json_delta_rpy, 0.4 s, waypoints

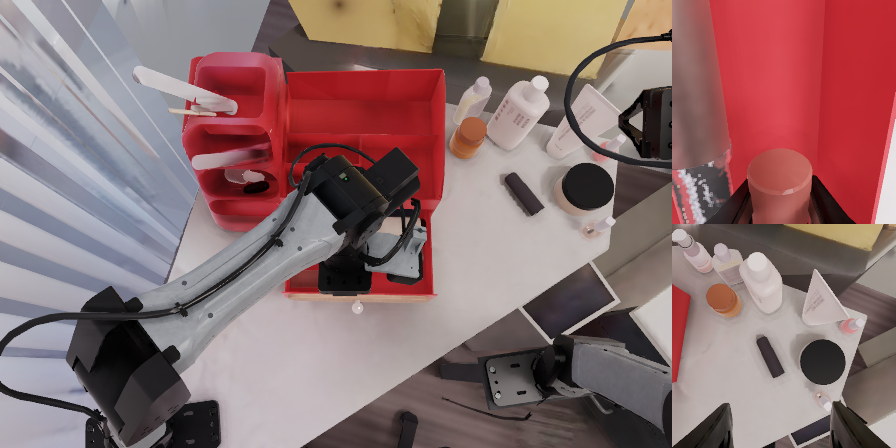R 269 -355 321, 50 -2 -87, -1 -100 2, 49. L 176 -11 112, -20 -5 -98, -97 15 19, 25. Camera 57 23 798, 28 -4 -96, -14 -99 0

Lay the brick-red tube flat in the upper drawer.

{"right": {"position": {"x": 0.1, "y": -0.1, "z": -0.1}, "rotation": {"roll": 0.0, "pitch": 0.0, "yaw": 0.1}, "grip": 0.49}, "left": {"position": {"x": 0.7, "y": -1.0, "z": 2.6}, "rotation": {"roll": -0.5, "pitch": 0.0, "yaw": 0.1}, "grip": 0.41}}
